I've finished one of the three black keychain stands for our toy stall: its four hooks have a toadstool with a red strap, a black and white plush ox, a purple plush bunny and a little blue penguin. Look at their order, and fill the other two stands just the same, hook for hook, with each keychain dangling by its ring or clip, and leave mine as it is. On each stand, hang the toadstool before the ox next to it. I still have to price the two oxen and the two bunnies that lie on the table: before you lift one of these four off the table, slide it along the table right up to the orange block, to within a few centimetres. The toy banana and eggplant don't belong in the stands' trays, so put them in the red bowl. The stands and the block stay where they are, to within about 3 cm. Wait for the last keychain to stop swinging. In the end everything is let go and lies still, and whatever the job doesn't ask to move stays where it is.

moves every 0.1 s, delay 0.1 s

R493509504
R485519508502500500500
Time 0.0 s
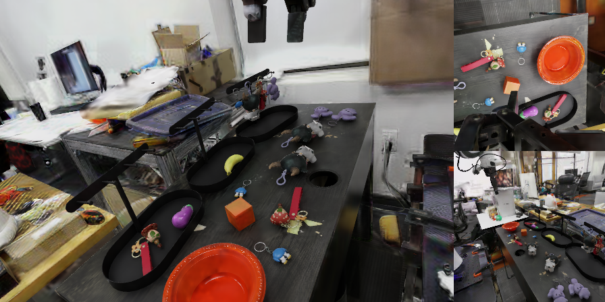C528 R513519343481597486438477425088e641436324

R476529513
R471536516504499500500
R473533515504498500500
R472534516504497500500
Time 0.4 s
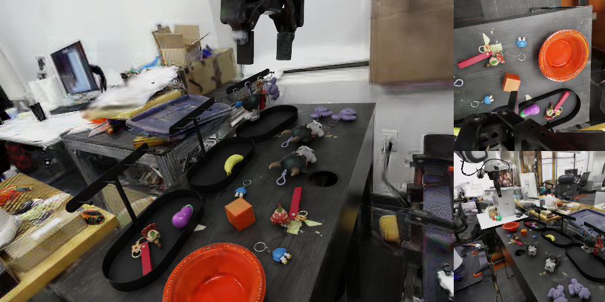C528 R508526346480597488437478425088e634434327

R470533518504497500500
R467533520504497500500
R472525516504498500500
R470526516503498500500
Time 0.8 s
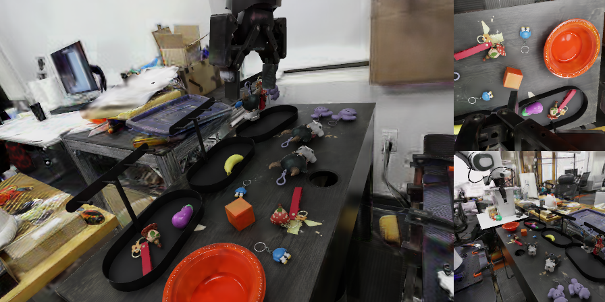C528 R501537350480598490438480424088e624433331

R468527517504497500500
R465530519504497500500
R470525516503498500500
R469527516503498499500
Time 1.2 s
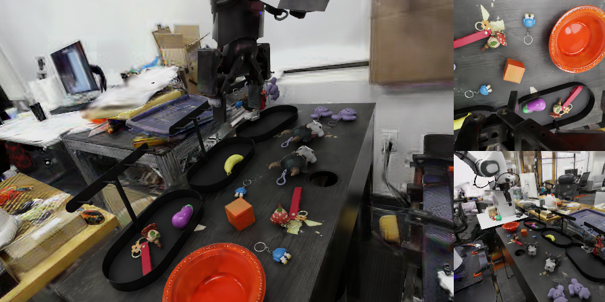C528 R494545354481598493440483422088e613433335

R467529517503498500500
R464532518503498500500
R469526514
R468528515502499500500
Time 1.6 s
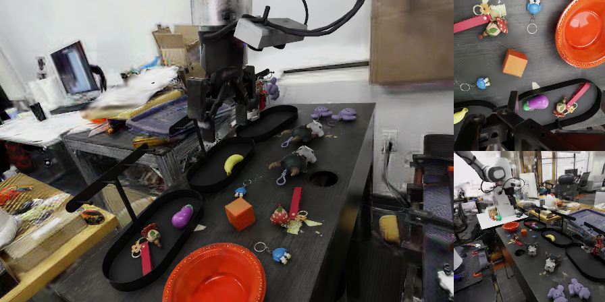C528 R488552357481598495442485420088e604434339

R467529516503499500500
R464532518503499500500
R469526515
R468528516502499500500
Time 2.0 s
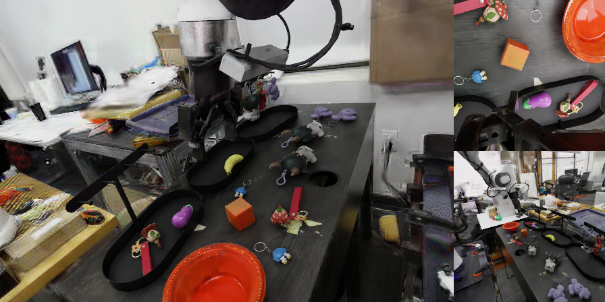C528 R481561361482598497443487419088e593438344

R467529518503499500500
R464533520504499500500
R469527517503499500500
R468529516503499500500
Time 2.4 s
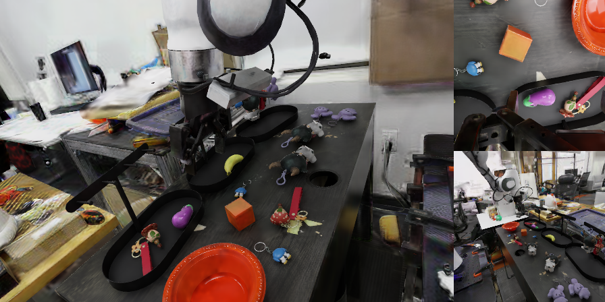C528 R474571365483599500445490417088e582444350

R466531516503499500500
R463533517504498500500
R468528514503499500500
R467530515503499500500
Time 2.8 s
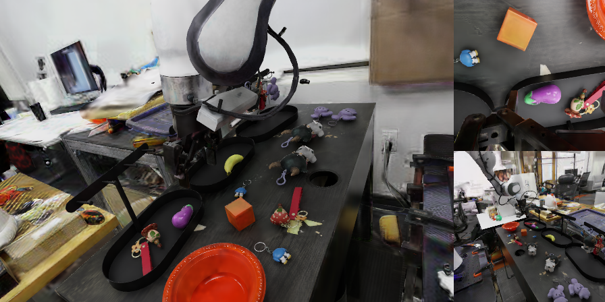C528 R467580370484599501447492416088e574450353

R465531516503499500500
R464533518504498500500
R468528515504498500500
R470526514503498500500
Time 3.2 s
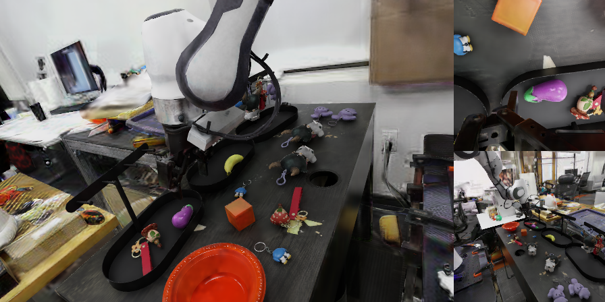C528 R460588373484599503448494415088e566458356

R473522513503499501500
R475519512503499501500
R478517511503498500500
R480514510503498500500
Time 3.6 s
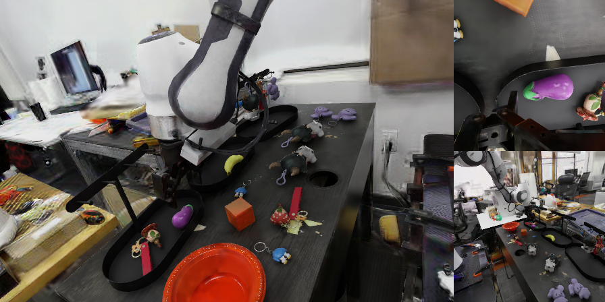C528 R454595376484599504449495414088e560465357

R483511509503498500500
R485510508503498500500
R487508508503498500500
R488508508503498499500
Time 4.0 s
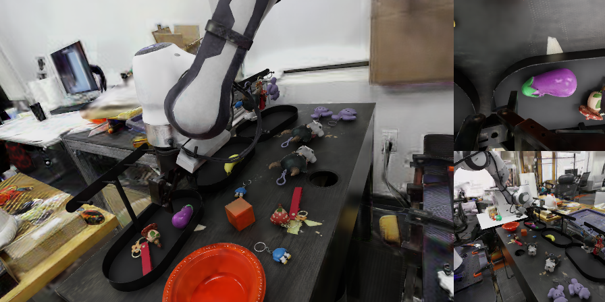C528 R451598377484599505449496414088e557469358

R489508508503498499500
R491506507
R493504506
R495502505
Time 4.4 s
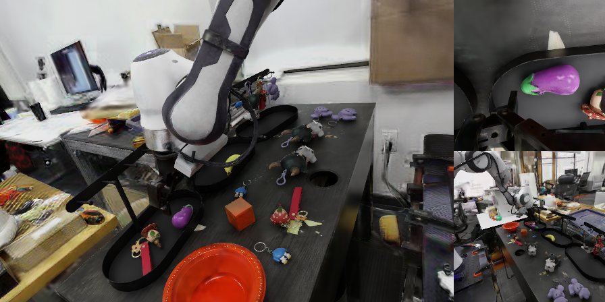C528 R449600378484599506450497414088e555471358

R496501504
R497500504
R497500504
R498500503
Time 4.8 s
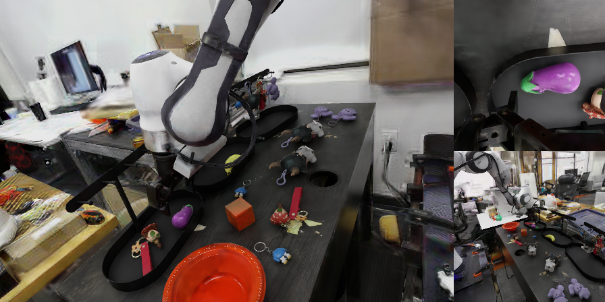C528 R448601379484598506450497413088e555472358

R499500502
hold
hold
hold
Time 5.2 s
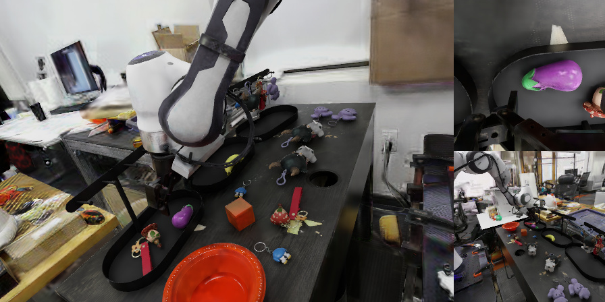C528 R448601379485599507451499413088e554473358

hold
hold
R502502499500496500500
R503504499501492500500
R504507498501489500500
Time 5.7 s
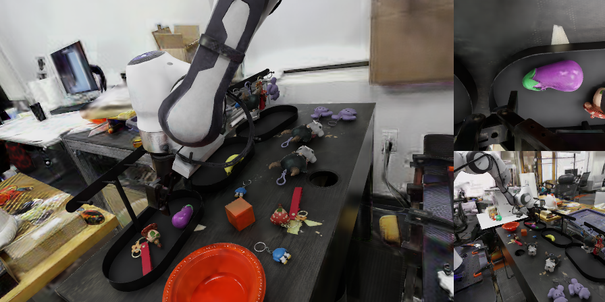C528 R448601380485599508453500412088e554473358

R505510497501486500500
R503514498500490500500
R501517498500494501500
R498519499499497502500
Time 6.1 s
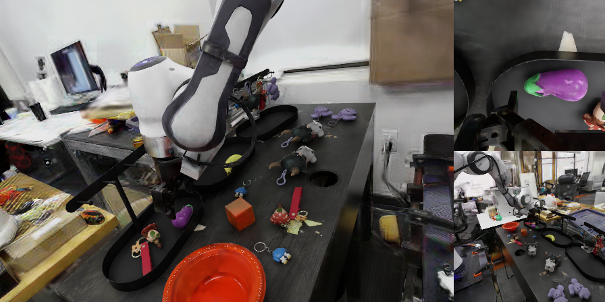C528 R449604379487599508463503407088e553474358

R495518499499499503500
R493515500498499503500
R492512501499500503500
R491510502499500504500
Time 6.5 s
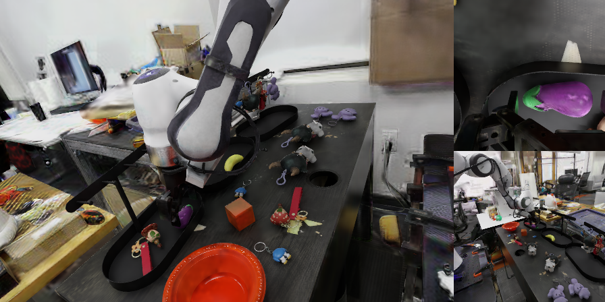C528 R450609379488599508465503407088e552477358

R492509502499500504500
R493507502499500504500
R493508502499500503500
R493508502499500503500
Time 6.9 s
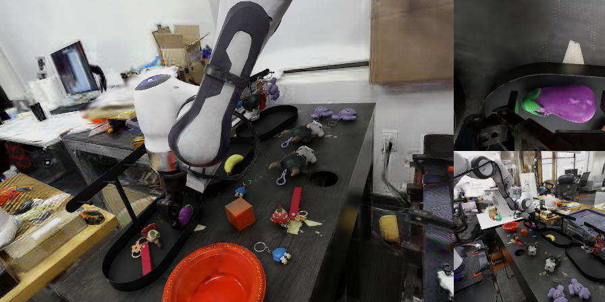C528 R449612379487599508465503406088e551479359

R493506502499500503500
R494504502499500503500
R495502501499500503500
R496501501499500503500
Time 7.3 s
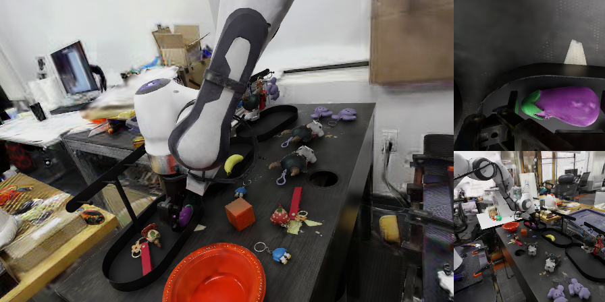C528 R448614379487599508465503406088e550481359

R496500501499500503500
R497500501499500503500
R498500500
hold
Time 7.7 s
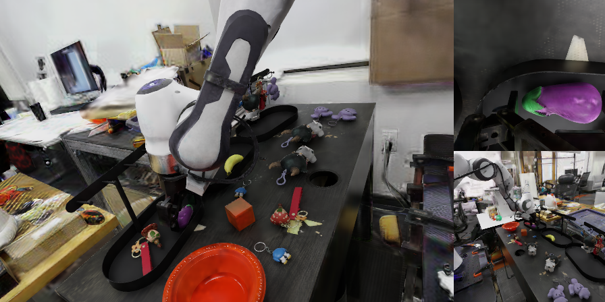C528 R447614380485599508465502406088e550481359

R501500497
R501500497
R502500497
R502500498
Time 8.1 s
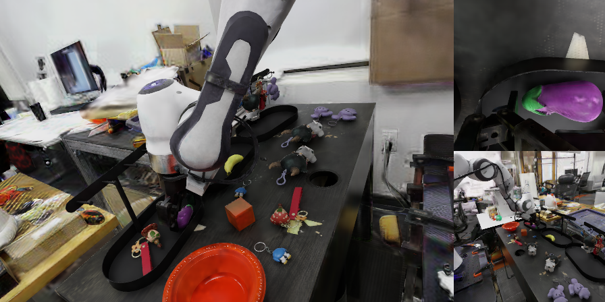C528 R447614380484599507465501406088e550481360

R502500499
R502500499
R502500500
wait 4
R501498500500500500460
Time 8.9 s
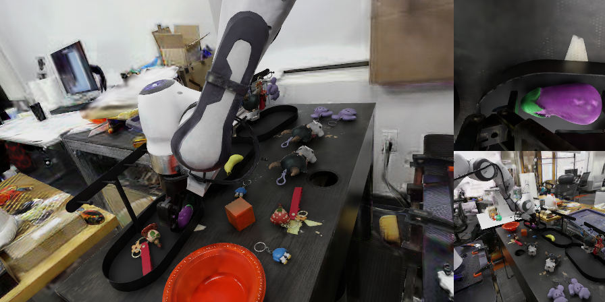C528 R447614380485599507465501406088e550481360

R501498500500500500460
R501498500500500500460
R501499500500500500460
R502499500500500500460
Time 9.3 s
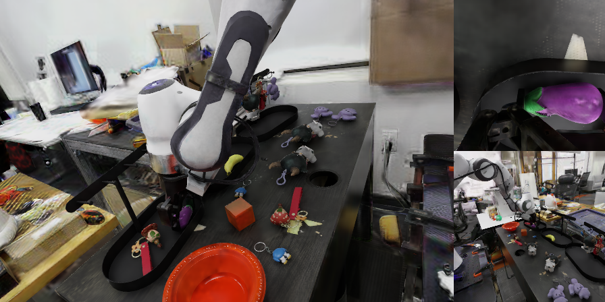C528 R447614380484599507465501406074e550481360

R502499500500500500460
R502499500500500500460
hold
hold
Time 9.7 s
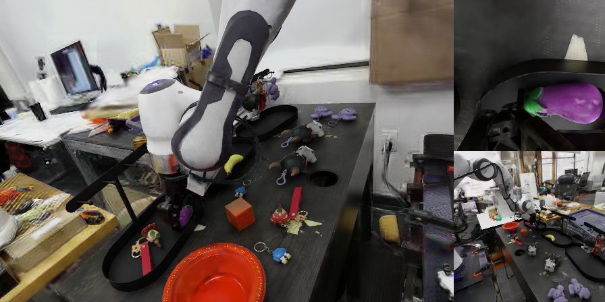C528 R447614380484598507465501406074e550481360

hold
hold
R501490499
R502481499
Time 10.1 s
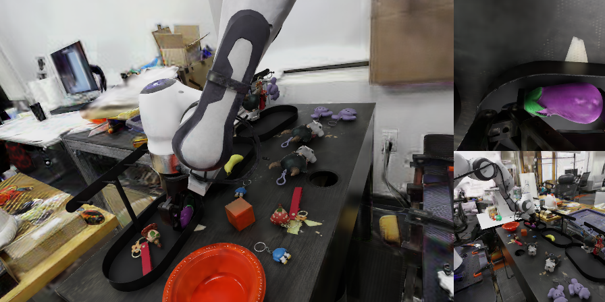C528 R448614380484599507465501406074e551480360

R505465495
R509453492
R515452479500504498490
R521456467499509497490
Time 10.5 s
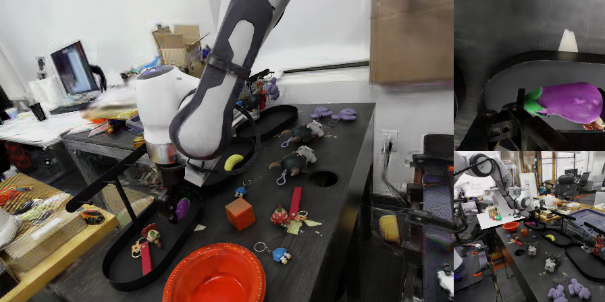C528 R447607379482598507465501406074e553476359

R524468457499513496490
R525477451499515496490
R524483451500515497490
R519489468500512497490
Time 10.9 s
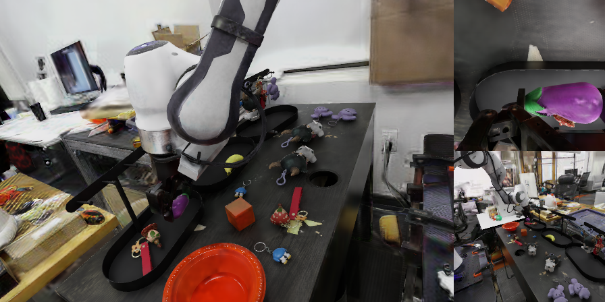C528 R452596366484598507458499409074e558465353

R518488471501512497490
R517487471501513498490
R517485466501515498490
R514487472501512498490
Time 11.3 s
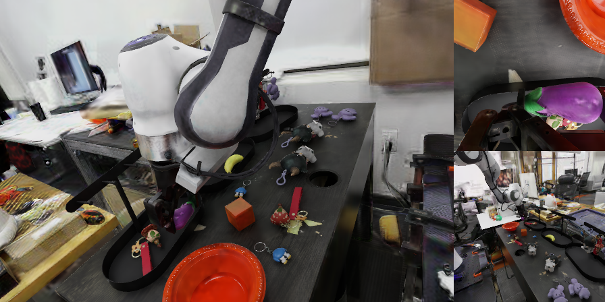C528 R456594357485599508451499413074e560461348

R514486470502512498490
R515485469502513498490
R516485466502513499490
R513486472502511499490
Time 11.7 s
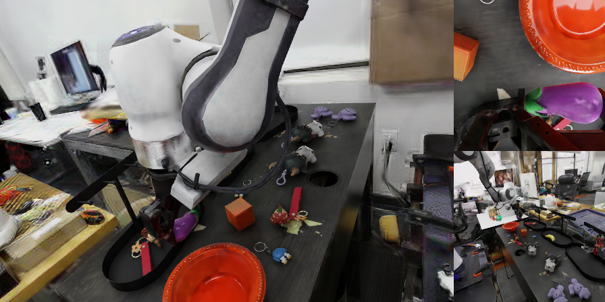C528 R460591346486599509442499418074e563457342

R512487476502510499490
R510488482502510499490
R508489485503509499490
R507489487503508499490
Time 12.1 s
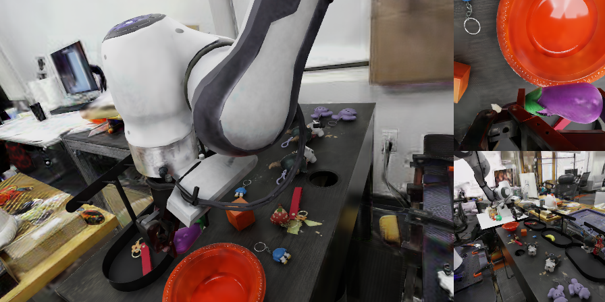C528 R464588336487599509436499424074e566454337

R506490488503507499490
R504491491502506499490
R503492493502506499490
R503492494502506499490
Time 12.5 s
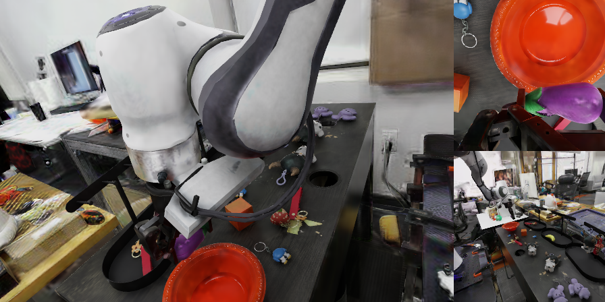C528 R466587331487599510433499426074e567453335

R502493494503506499490
R502493494503505499490
R501493496503505499490
R500494499502504499490
